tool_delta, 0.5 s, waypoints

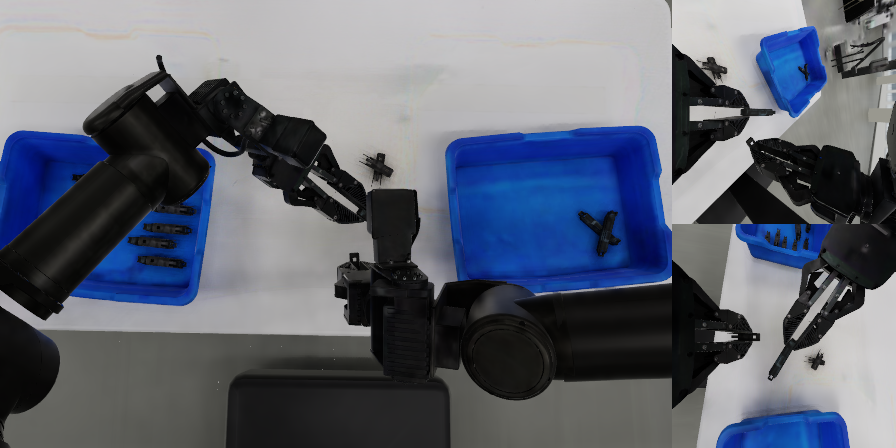R 31 740 40, -15 95 26, 99 14 5, 14. L 30 736 127, 69 61 -40, -50 0 -86, 13. Camera 851, 0 99 14, 100 0 0

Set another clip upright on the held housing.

R515542467508495468486 L500500500500500500487
